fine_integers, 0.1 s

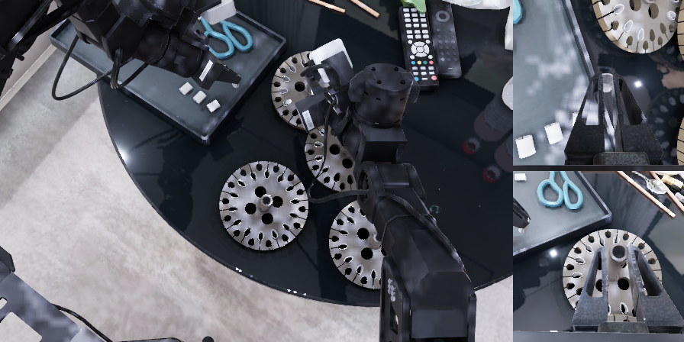R 523 135 121, 52 75 -41, 85 -49 17, 17. L 468 254 74, 47 -49 -73, -34 -87 36, 8. Camera 142 -25 777, 29 21 -93, 58 -82 0
52326,13474,12061,-19613,-12850,-13977,1710,46800,25395,7353,25406,-3089,7810,817

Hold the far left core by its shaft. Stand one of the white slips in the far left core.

52217,13501,11886,-19648,-12877,-13882,604,47334,22582,7328,24786,-5246,8503,212
